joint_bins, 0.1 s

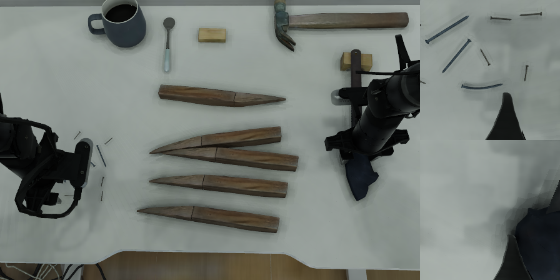R joints 7 135 -61 -1 21 4, 329 -255 22, -2 0 -100, 9 -100 0, 46. L joints 3 118 -39 1 13 93, 258 307 56, 0 0 -100, -100 6 0, 49. Camera -5 0 842, 41 3 -91, 0 -100 -3

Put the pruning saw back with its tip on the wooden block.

128 128 128 128 128 128 3 128 128 128 128 128 128 124
